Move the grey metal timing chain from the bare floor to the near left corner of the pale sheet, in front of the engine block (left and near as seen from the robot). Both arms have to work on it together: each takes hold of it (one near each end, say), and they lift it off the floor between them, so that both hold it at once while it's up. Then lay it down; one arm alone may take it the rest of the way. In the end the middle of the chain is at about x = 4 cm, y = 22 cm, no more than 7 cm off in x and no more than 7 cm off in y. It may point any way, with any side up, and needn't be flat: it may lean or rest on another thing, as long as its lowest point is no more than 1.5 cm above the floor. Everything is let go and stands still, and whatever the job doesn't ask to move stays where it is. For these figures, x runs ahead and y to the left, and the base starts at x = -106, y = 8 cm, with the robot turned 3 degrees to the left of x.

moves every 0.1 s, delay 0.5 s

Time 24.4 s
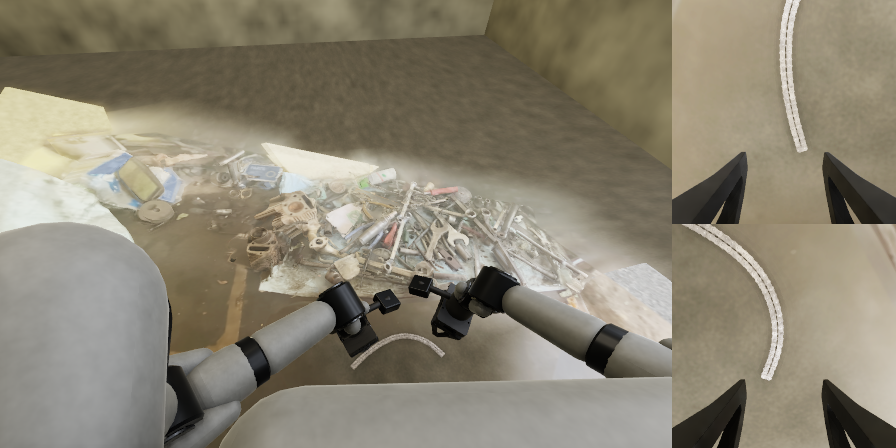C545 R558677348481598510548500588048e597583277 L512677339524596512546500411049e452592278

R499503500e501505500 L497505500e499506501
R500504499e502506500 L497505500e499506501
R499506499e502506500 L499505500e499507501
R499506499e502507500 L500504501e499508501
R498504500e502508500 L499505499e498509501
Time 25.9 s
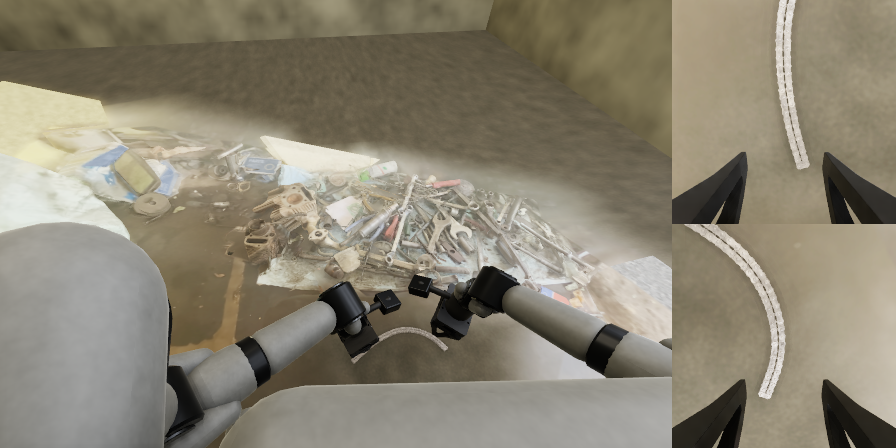C545 R558677348481598510548501587048e597583277 L512677339524596512546499411049e452592278

Re502503500 L497502499e499504500
Re501503500 L498502499e499503501
R498501500e501503501 L498502500e499503501
R499502500 L499502500
hold
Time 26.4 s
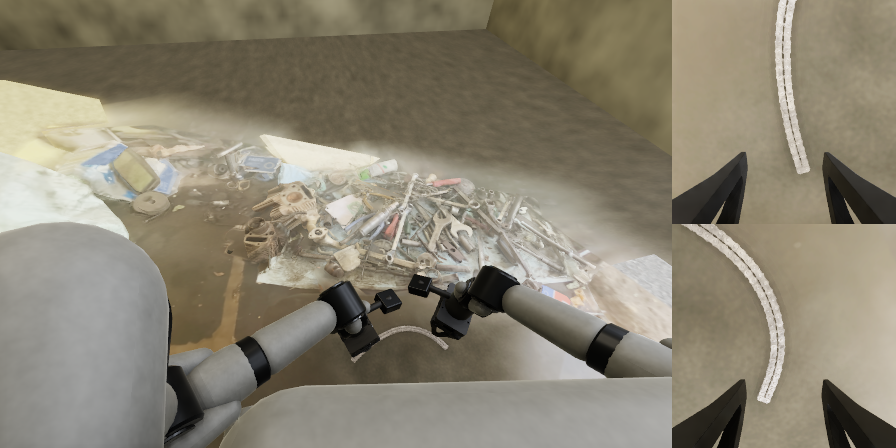C545 R557676348481598510548500588048e598584277 L512677339524596512546500411049e452592278

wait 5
R500503498 L500503498
R501505496 L500505496
R502507494500501500500 L500507495
R503508493 L500508494
R503507495501501500500 L499509494499500501500
R503505498 L500507496
R504505497 L501507496
R504506497500501500500 L502507496
R505508496 L502509496
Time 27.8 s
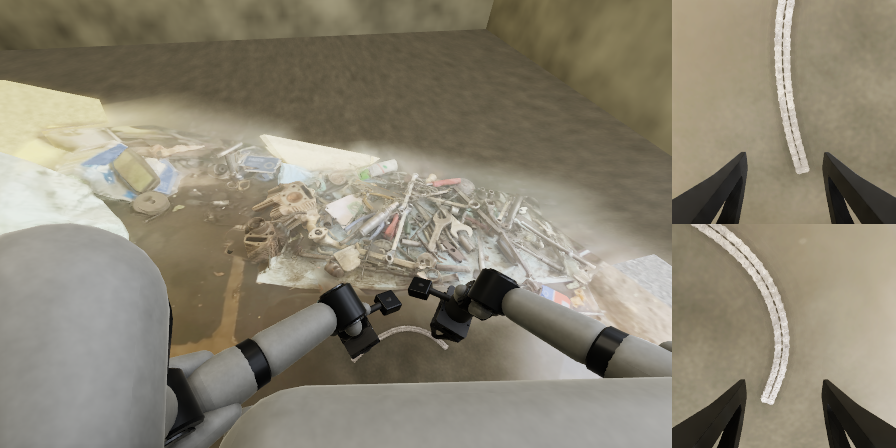C545 R557678347480598510549501587048e597584276 L512678338523596512547500412049e452593277

R505509496 L502509496
R502507497 L503506498
R502507499 L503506499
R502507501 L502508500
R501508501 L501509500
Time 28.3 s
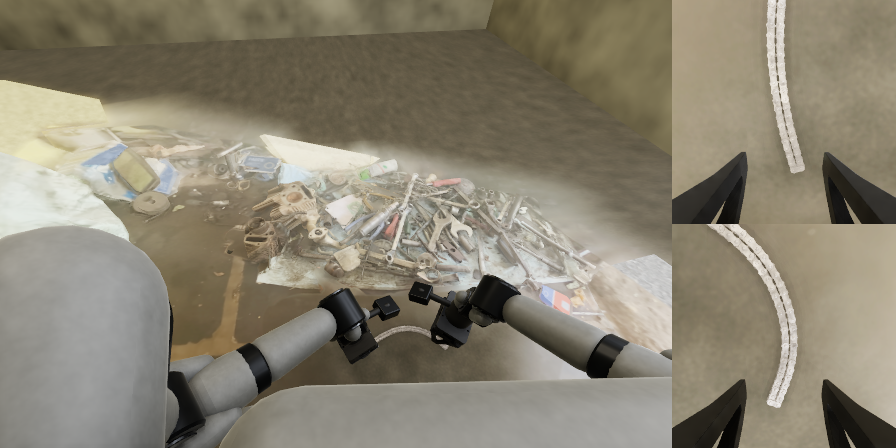C545 R558680346480597511550500587048e597585275 L511681336522597511547499412049e452593277

R500507501 L501508500
R501507502 L502507500
R501507502 L502507500
R501507502 L502507500
R500506501 L502507500
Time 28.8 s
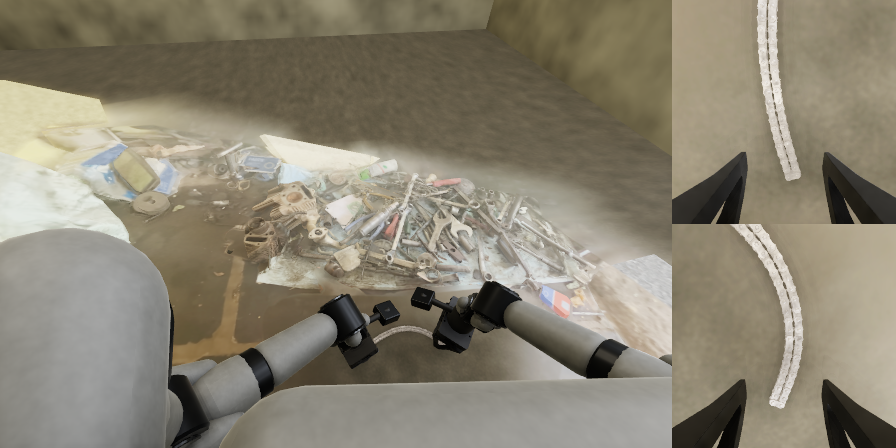C545 R559683344480598510550502587048e597586274 L511684335522597511547499412049e453594276

R500507501 L502507500
R501507501 L502507500
R501507501 L502507501
R501507501 L502507501
R500500500 L500500500
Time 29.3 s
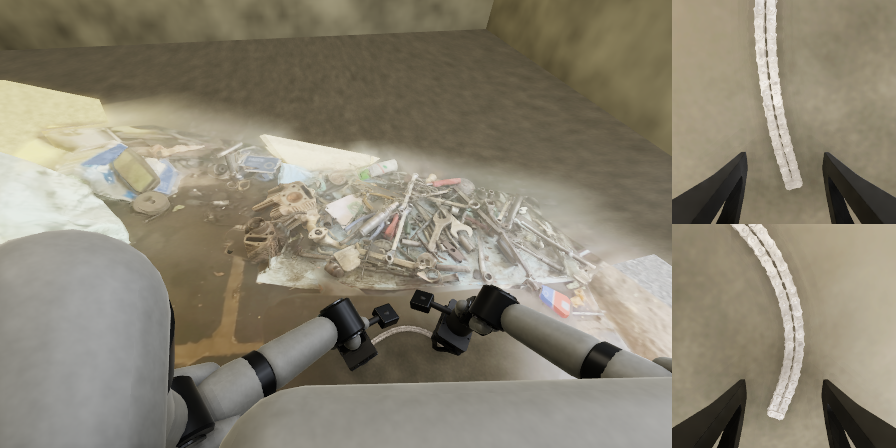C545 R559686344480598510550502586048e595587274 L511687335522597511547499412049e455595276

R500500500 L500500500
hold
hold
R501501500500500500460 L501501500500500500460
R501501500500500500460 L501501500500500500460
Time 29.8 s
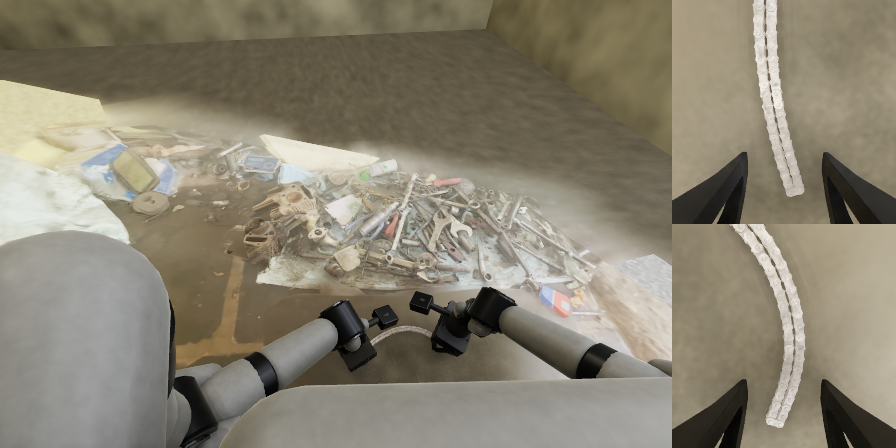C545 R559688344480597510550502586046e594588275 L511688335522597511547499412048e455595276

R500501500500500500467 L501500500500500500466
R500501500500500500487 L501501501500500500487
R500501500500500500489 L501501501500500500489
R500501500500500500489 L500502499500500500489
R500501500500500500489 L500501499500500500489
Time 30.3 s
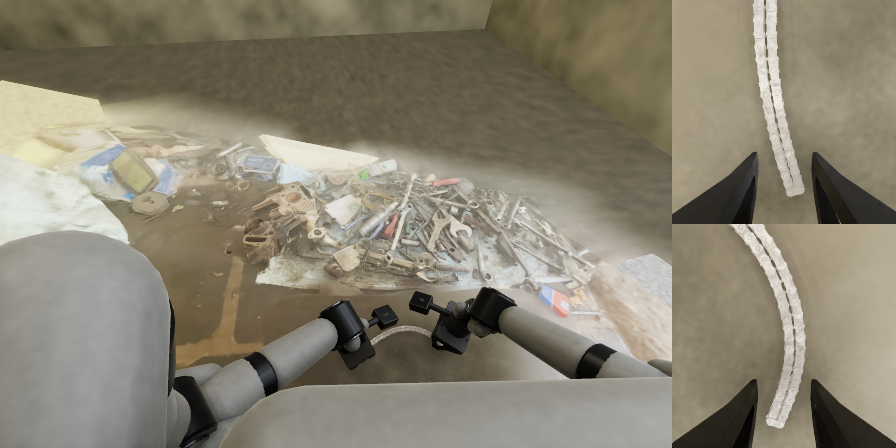C545 R559688344480597510550501586013e594588274 L511688336522597511547499412014e455595276

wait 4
R500492500 L500492500
R500482500 L500482500
R498469501 L496470499
R497461502 L491462501
R489455502500497500490 L483457505500504501490
R484455501500496500490 L477457505499507501490
R476466498500494500490 L467469506499509501490
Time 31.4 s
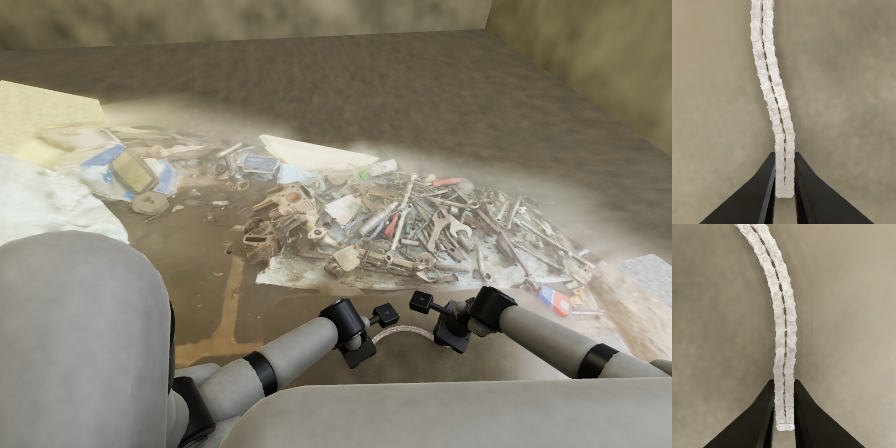C545 R559685344480597511551501586011e595587274 L512685336523597512547499412012e454594276

R473477498500493500490 L463479509499509501490
R475485497499494500490 L467487506499509501490
R472491499500494500490 L466492506499510501490
R466493503501493501490 L466496507499512500490
R464497500500493501490 L463500507499511501490
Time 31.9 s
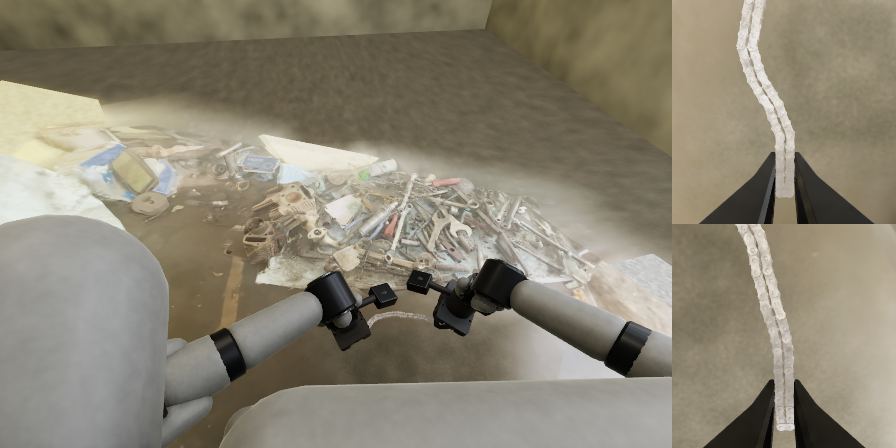C545 R553665344481597511548500588011e602580275 L506665337524597511542500409012e442586278

R467503500500494500490 L461506508499509502490
R472508501500494500490 L465510506499509502490
R473509499500495501490 L469511505499508501490
R479506501500496501490 L476507505499506501490
R484508502500497500490 L483509504500503501490
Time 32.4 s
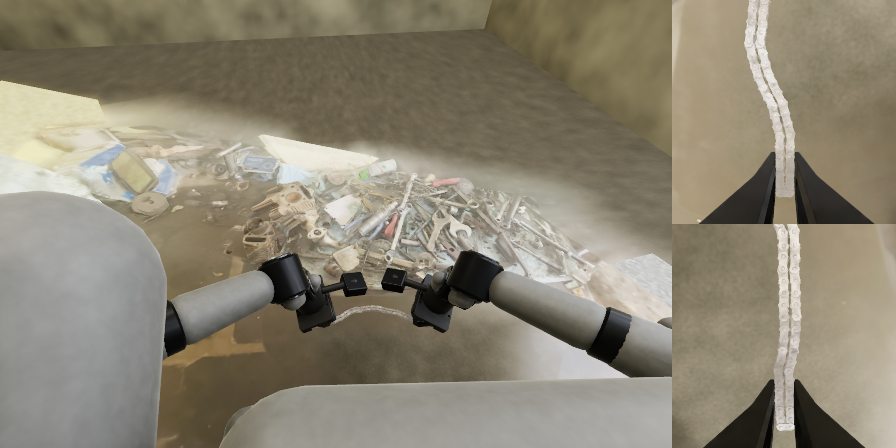C545 R540660341480598508538501593011e599579279 L491659340526596506525500403012e430573279

R489510502 L488510503500503501490
R490510501500498501490 L490511502
R491509501 L492510500
R493509500 L495509499499502500490
R493509499500498500490 L497509498
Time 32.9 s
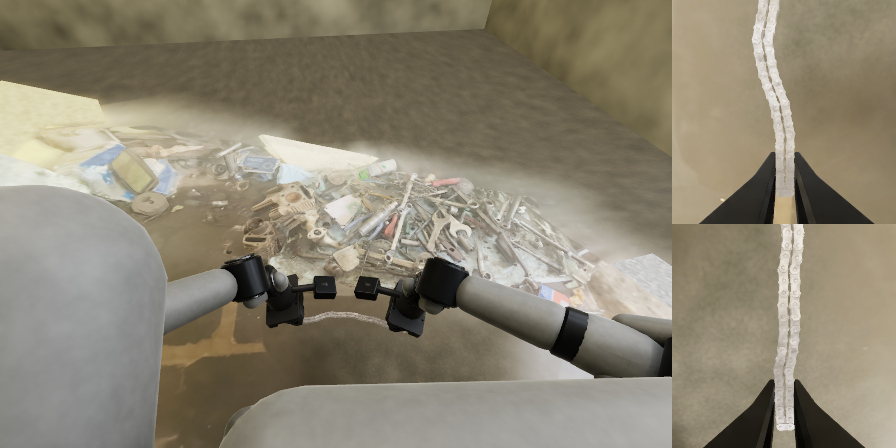C545 R528663340480598506531501595011e592582283 L477663343525597503512500401012e425568279

R492508499 L496509499
R492508499 L496509499498502500490
R494506500 L497507498
R496505500 L499504498
R497503501 L500503499
